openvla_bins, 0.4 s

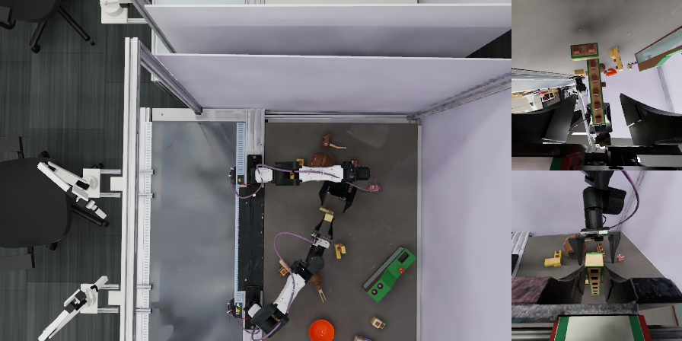R 301 204 1784, 35 -94 3, 93 34 -18, 31. L 335 150 1838, -2 67 74, 91 33 -26, 88. Camera 2009, -3 -2 -100

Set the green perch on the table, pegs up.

128 128 128 129 129 129 0 129 128 128 128 129 128 255
